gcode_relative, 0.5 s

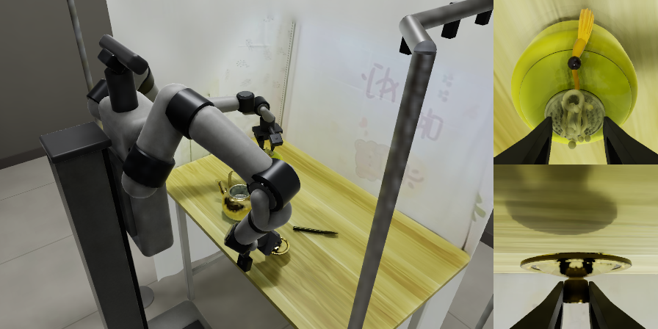R 310 -184 60, 74 5 -67, -6 100 0, 18. L 553 175 117, 1 -1 -100, -95 31 -1, 39. Camera -281 -845 945, 48 67 -56, 81 -59 0

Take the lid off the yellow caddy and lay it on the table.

T1 G91 G1 X0.0 Y0.0 Z0.0 A0.0 B0.0 C0.0 S0.0
T2 G91 G1 X0.0 Y-0.4 Z-2.0 A-0.2 B0.4 C0.0 S0.0
